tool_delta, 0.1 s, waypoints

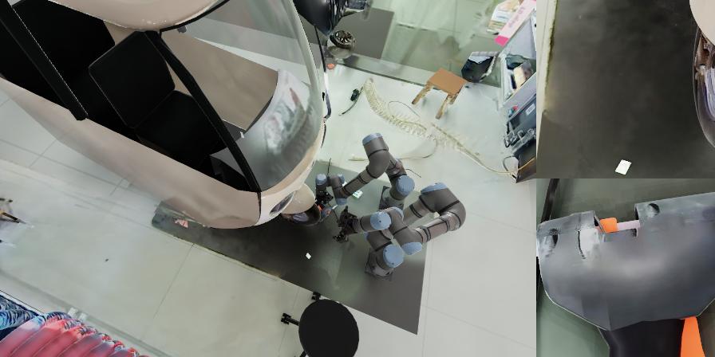R 407 1917 868, 15 97 -21, -84 0 -55, 77. L 352 1371 480, -44 88 17, 35 -1 94, 87. Camera 1934, 0 87 50, 100 0 0

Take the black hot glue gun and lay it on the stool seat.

R504500502501499501499
